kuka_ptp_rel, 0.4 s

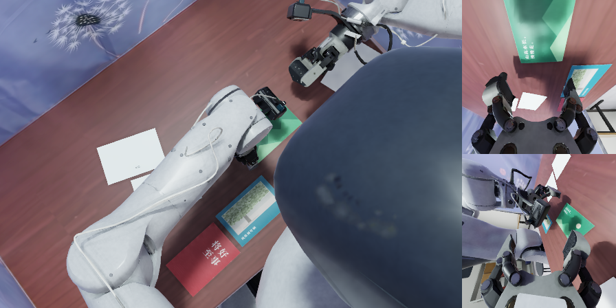R joints -64 -24 44 -83 42 -41 67, 316 -216 148, 0 97 -26, 34 -24 -91, 102. L joints 18 -86 8 -81 29 -11 -75, 310 -45 45, -1 0 -100, -100 3 1, 102. Camera 171 98 1064, 13 -12 -98, -67 -74 0

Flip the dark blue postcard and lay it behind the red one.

R: GRIP(102.3)
L: PTP_REL {A1 -4.94, A2 9.18, A3 3.49, A4 -8.17, A5 -1.40, A6 -4.69, A7 3.00}
L: GRIP(102.6)
